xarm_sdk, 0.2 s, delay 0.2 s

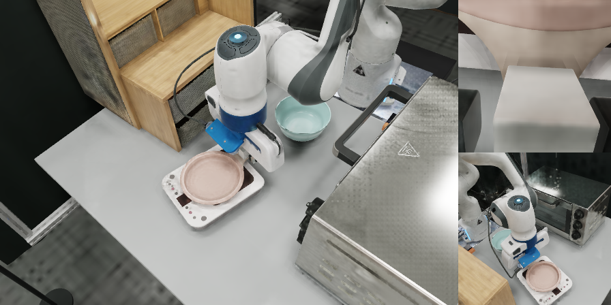R 453 -54 65, -1 -1 -100, -22 -97 1, 33. Camera 828 285 715, -42 -44 -79, -64 76 -8
arm.set_servo_cartesian([452.6, -53.8, 64.5, 179.6, 0.4, -12.9])
arm.set_gripper_position(355)

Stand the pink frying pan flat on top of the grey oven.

arm.set_servo_cartesian([452.3, -52.9, 64.6, 180.3, 0.3, -12.9])
arm.set_gripper_position(0)
